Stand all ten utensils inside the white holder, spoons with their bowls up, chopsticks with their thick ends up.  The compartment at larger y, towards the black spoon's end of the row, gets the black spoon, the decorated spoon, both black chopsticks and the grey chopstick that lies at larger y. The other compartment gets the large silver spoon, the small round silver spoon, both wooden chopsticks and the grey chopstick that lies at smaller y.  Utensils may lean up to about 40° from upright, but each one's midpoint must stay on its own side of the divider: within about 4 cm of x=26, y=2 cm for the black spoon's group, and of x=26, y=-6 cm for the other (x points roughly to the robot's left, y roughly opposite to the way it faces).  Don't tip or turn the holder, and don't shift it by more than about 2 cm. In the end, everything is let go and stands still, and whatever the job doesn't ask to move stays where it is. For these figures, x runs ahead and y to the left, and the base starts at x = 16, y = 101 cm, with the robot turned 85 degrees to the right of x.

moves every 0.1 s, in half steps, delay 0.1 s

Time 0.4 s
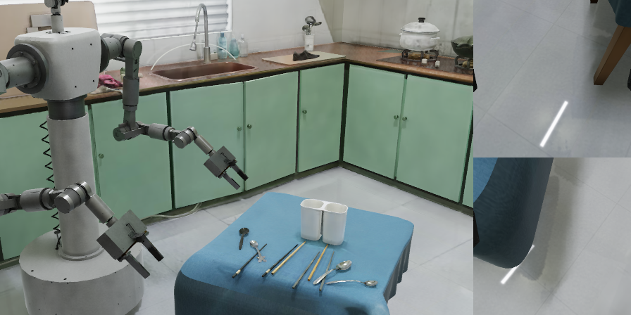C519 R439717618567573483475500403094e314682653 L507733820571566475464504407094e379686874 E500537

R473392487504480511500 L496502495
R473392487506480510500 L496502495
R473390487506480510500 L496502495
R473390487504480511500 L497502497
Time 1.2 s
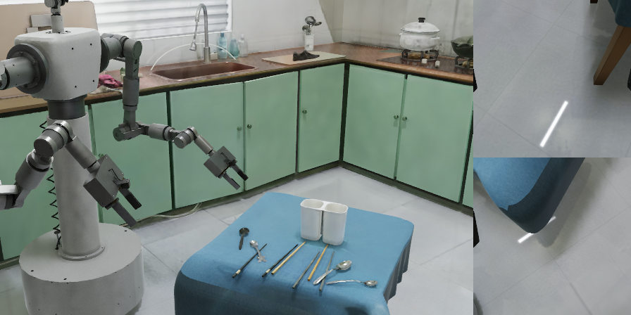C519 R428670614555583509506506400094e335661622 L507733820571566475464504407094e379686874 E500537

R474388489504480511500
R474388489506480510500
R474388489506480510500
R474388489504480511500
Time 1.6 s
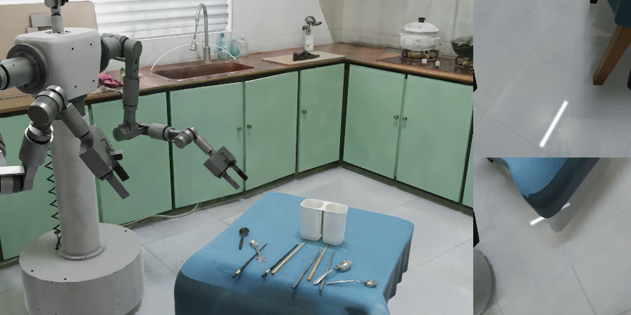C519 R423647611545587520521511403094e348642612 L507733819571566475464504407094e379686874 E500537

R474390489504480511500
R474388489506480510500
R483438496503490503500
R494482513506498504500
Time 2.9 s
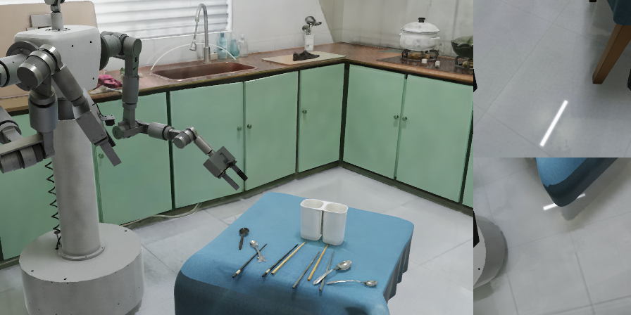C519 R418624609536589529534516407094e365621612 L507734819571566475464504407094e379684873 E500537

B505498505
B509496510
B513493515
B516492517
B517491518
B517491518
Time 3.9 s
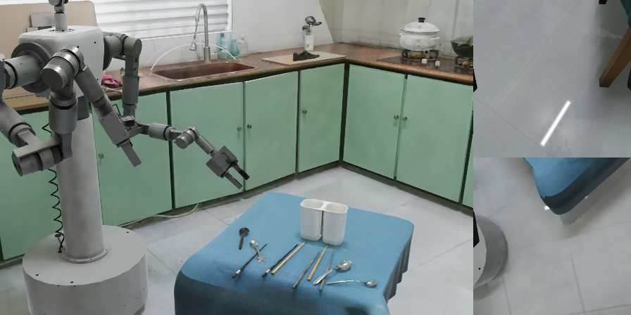C519 R432624608535589531539516409094e379621608 L509734823572566479469504405094e379684870 E500537

B517491519
B517491518
B517491518
B517491519
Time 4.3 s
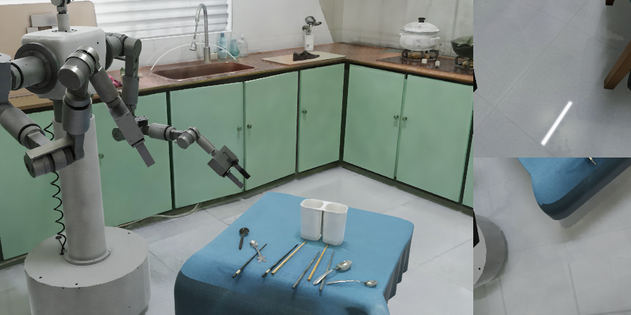C519 R441624608534589532542516411094e387621606 L511734825573566481472504404094e379684867 E500537

B516491519
B516491519
B516491519
B516491518
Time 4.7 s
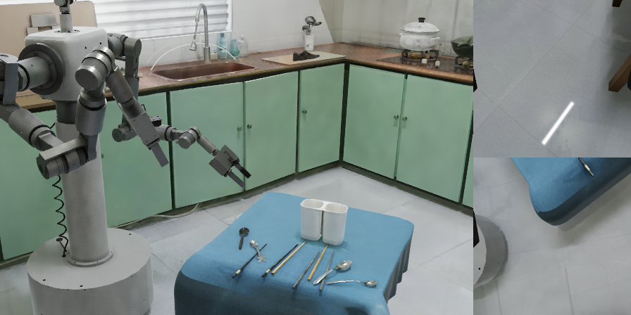C519 R450624608532589533545516412094e396621604 L512734827573566484475504403094e379684865 E500537

B517491518
B517491518
B517491518
B517491519
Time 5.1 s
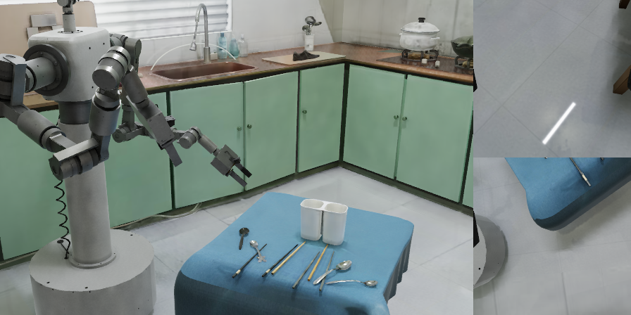C519 R458624608531589534548516414094e405621603 L513734830574566486479504402094e379684863 E500537

B516491519
B516491519
B516491518
B516491518
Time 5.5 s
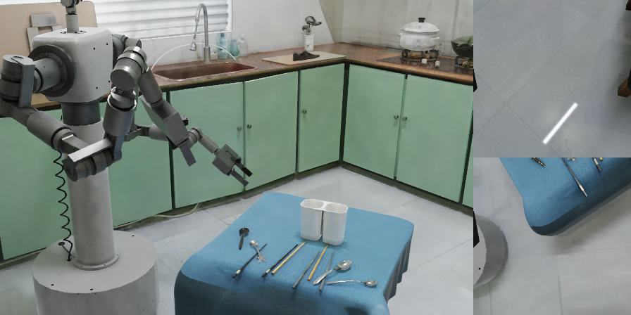C519 R467624609530589535551516415094e414621602 L514734832574566489482504402094e379684861 E500537

B517491518
B517491519
B517491519
B517491519
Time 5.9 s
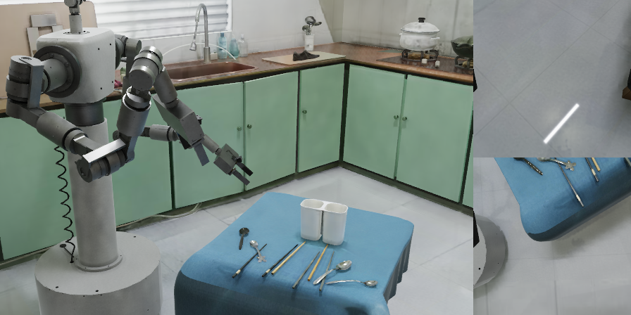C519 R476624610529589536554516417094e423621601 L516734835575566491485504401094e379684859 E500537

B516491519
B516491518
B516491518
B516491518
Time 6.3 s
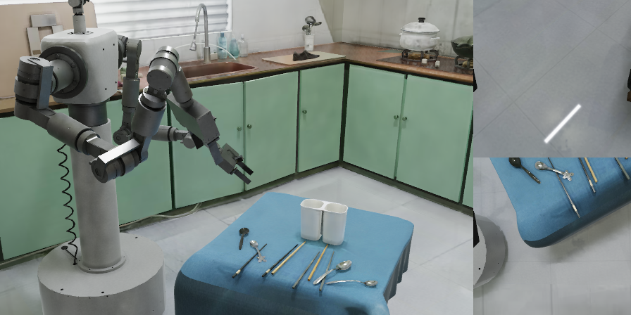C519 R485624611528589537557516419094e432621601 L517734837575566494489504401094e379684857 E500537

B516491518
B516491519
B516491519
B517491519
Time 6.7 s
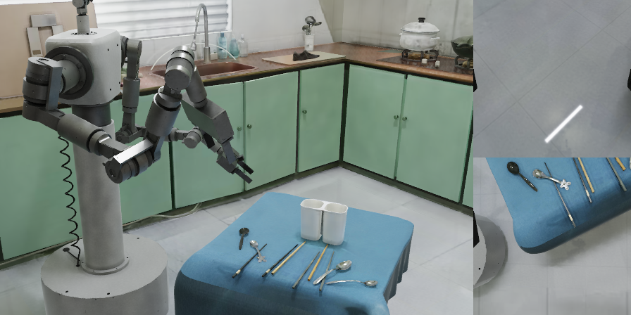C519 R493624613526589538559516421094e441621600 L517734840575566497492504400094e380684855 E500537

B517491519
B517491518
B516491518
B516491518
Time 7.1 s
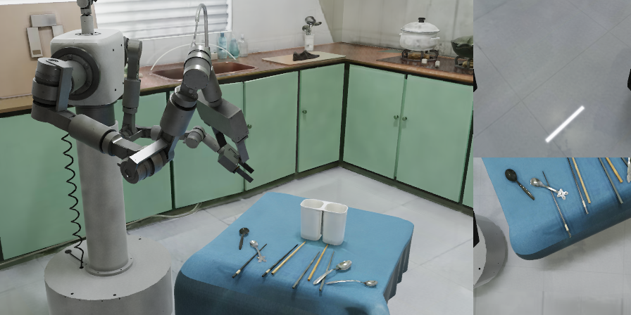C519 R502624615525589539562516423094e450621601 L518734843575566499496504400094e380684853 E500537

B516491518
B516491519
B516491519
B516491519
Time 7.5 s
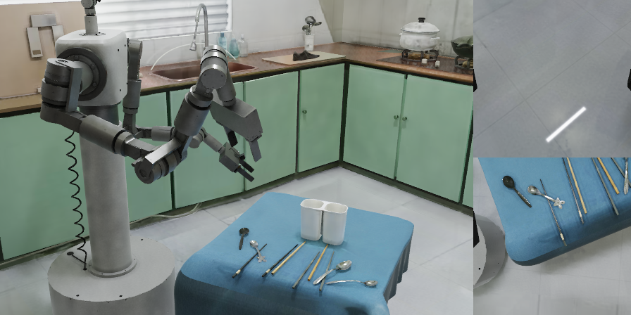C519 R510624617524589540565516425094e459621601 L519734845575566502499504400094e380684851 E500537

B516491518
B517491518
B517491518
B517491518
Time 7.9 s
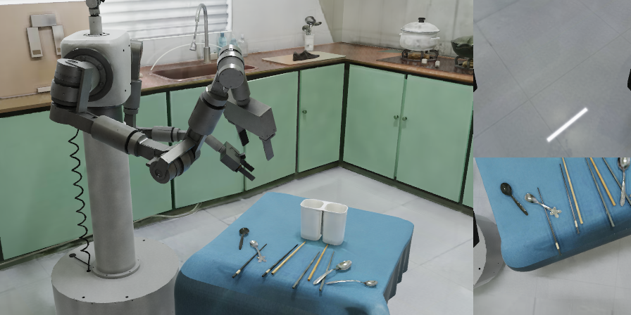C519 R519624620522589540567516428094e468621602 L520734848575566504502504400094e381684849 E500537

B516491519
B516491519
B516491519
B516491519
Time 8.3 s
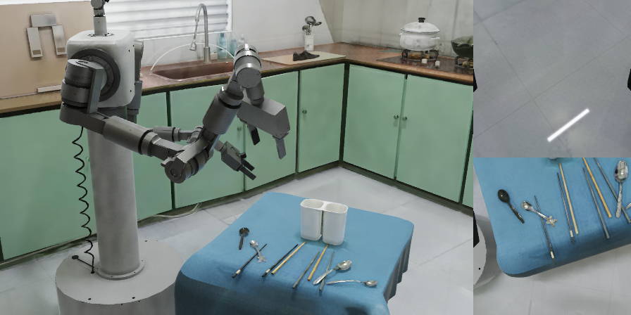C519 R527624623521589541569516430094e477621603 L520734851575566507506504400094e382684847 E500537

B516491518
B516490518
B516490518
B516491518
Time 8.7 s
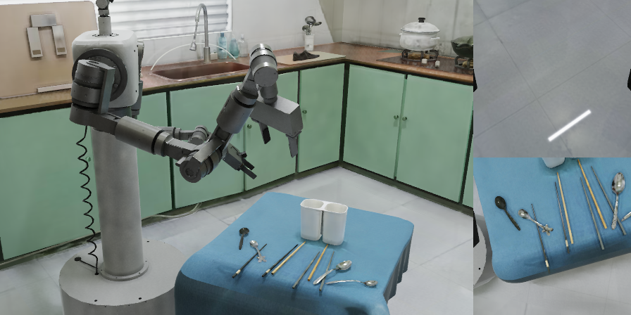C519 R535624626520589542572516432094e486621604 L521734853575566509509504400094e382684845 E500537

B516491519
B516491519
B517491519
B517491518
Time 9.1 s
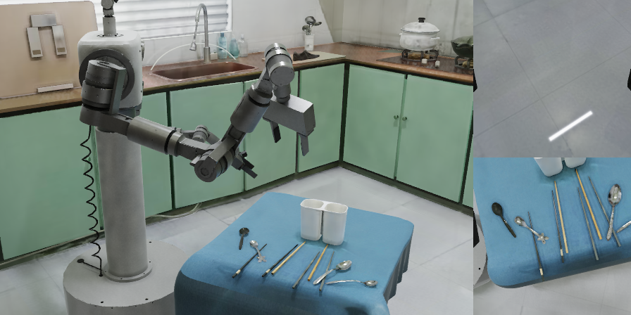C519 R543624629518589542574516435094e495621606 L521734856574566512513504401094e383684842 E500537

B517491518
B517491518
B516492518
B516492519
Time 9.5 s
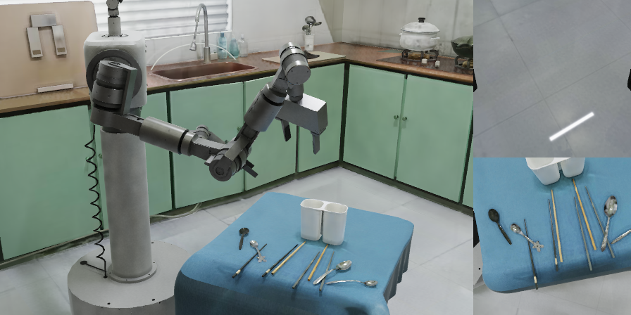C519 R551624632517589543576516437094e504621608 L521734858574566514516504401094e384684840 E500537

B517492519
B517492519
B517492519
B517492518
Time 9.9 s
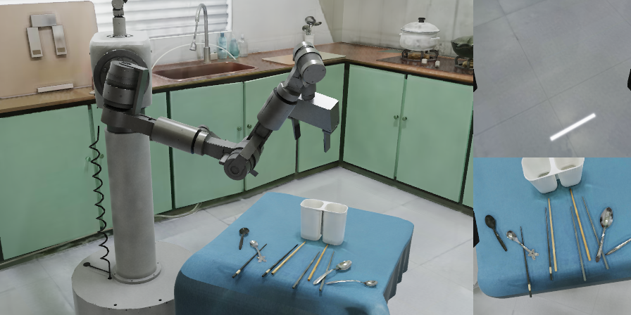C519 R559624636515589544578516440094e512621610 L521734861573566517519504402094e385684838 E500537

B517492518
B517492518
B517492518
B517492519
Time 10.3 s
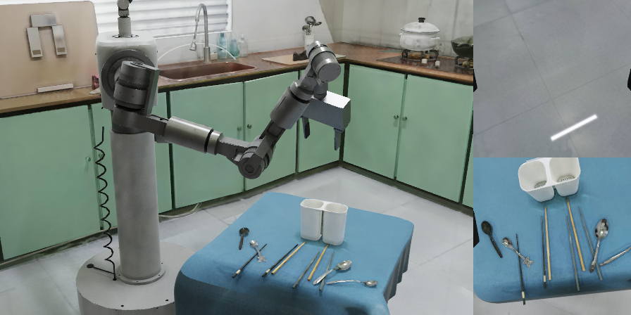C519 R567624640514589544580516443094e521621613 L522734864573566519523504403094e386684836 E500537

B517492519
B517492519
B517492519
B517492518
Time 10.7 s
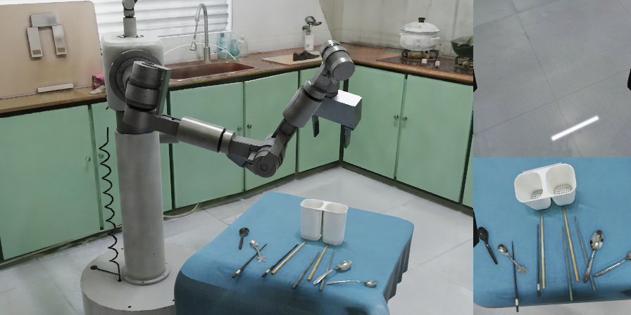C519 R574624645512589545582516445094e530621616 L521734867572566522526504403094e387684835 E500537

B517492518
B517492518
B512494513
B508497509
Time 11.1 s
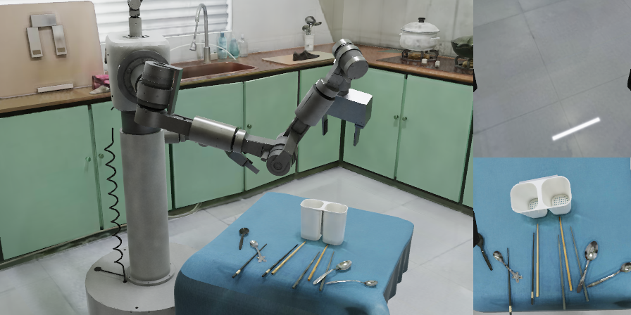C519 R582624649511589545584516448094e537621619 L522734869571566524529504404094e388684833 E500537

hold
hold
hold
hold
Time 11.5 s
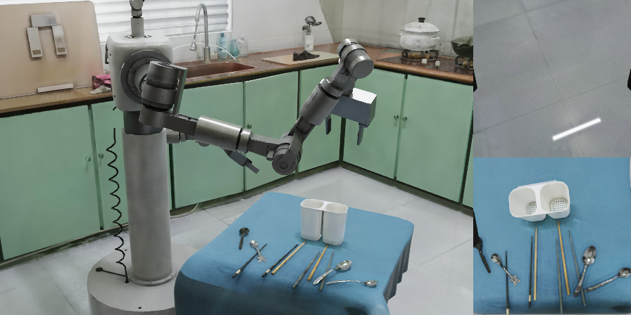C519 R584624651510589545585516449094e540621620 L521734870571566525530504405094e388684832 E500537

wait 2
R509506499501504503500e498502499
R531532495501516509500e495510496
R556570489498532518500e490520492
R574610478494544525500e487528489
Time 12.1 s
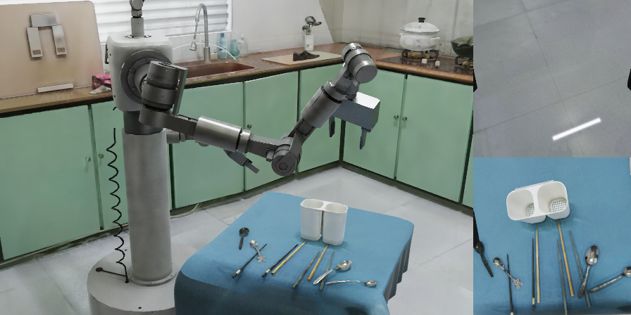C519 R588629651509589545579521443094e540622620 L521734871571566525530504405094e388684832 E500537

R583648459489554528500e483534486
R577682439482560530500e480540485
R556710417476560530500e476540482
R532722401472558529500e475540481
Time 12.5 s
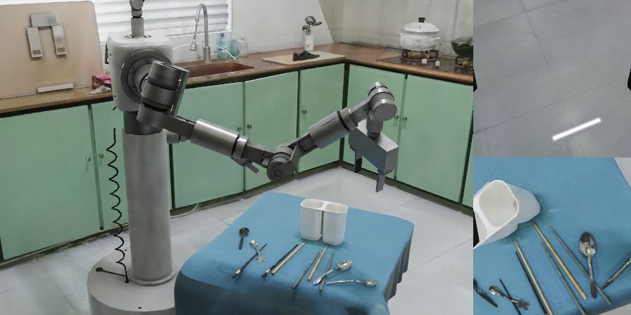C519 R605662641506594533544527414094e536629617 L521734871571566525530504405094e388684832 E500537

R505718388469552526500e476538482
R482698387466542520500e478534484
R468666397470532515500e479528487
R468622418477522512500e485520489
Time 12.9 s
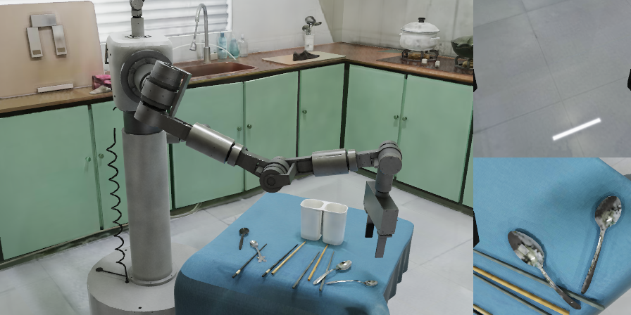C519 R606706619497600509506509401094e532637614 L521734871571566525530504405094e388684832 E500537

R476572450485512508500e492508493
R490526480493504502500e497504497
R499502496
hold
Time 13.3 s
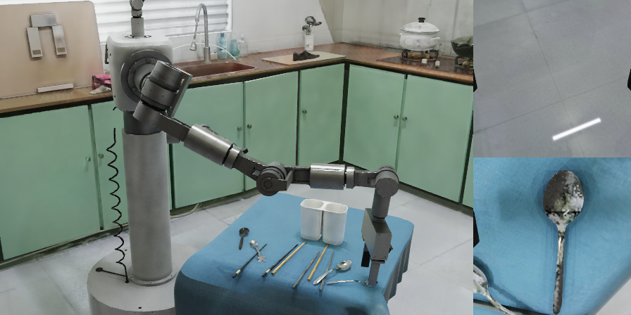C519 R602719610493600500498500400094e530640613 L521734871571566525530504405094e388684832 E500537

hold
hold
R501504498500502500460
R502508494500502500460
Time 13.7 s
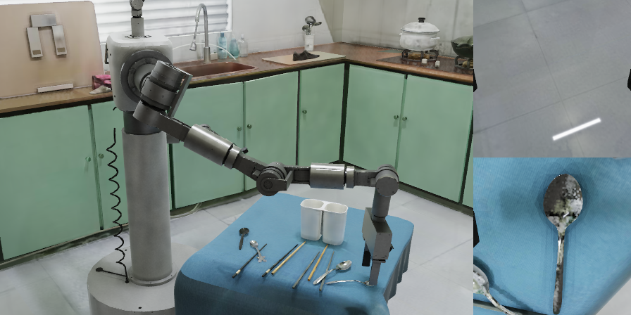C519 R602719610493600500498500400085e530640612 L521734871571566525530504405094e388684832 E500537

R504514493500502500469
R504516493500502500490
R505516497
R504518499
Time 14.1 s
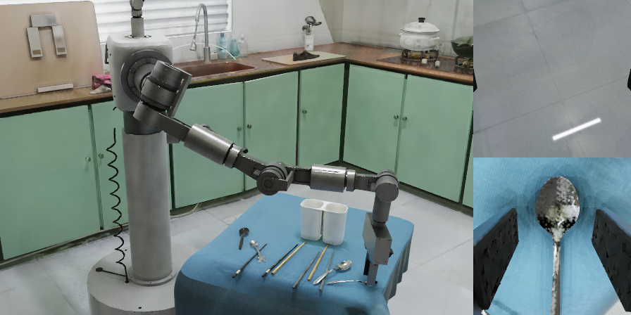C519 R602723609493600500496500400044e530639612 L521734871571566525530504405094e388684832 E500537

R504518499
R504516499
R504508499500500500460
R502502501500500500460
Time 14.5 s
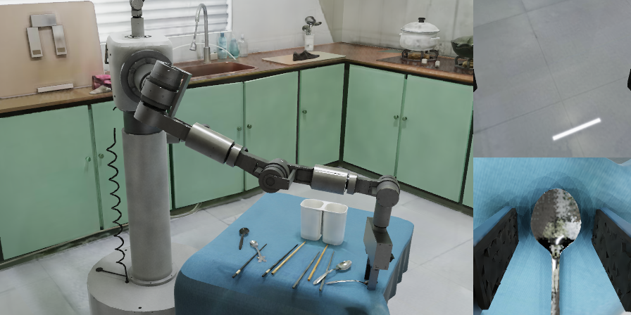C519 R603727608493600501496500400036e531637613 L521734871571566525530504405094e388684832 E500537

R500498500500500500473
R500498500500500500474
R500500500500500500473
R498484508
R496470518
R495442528501500492490
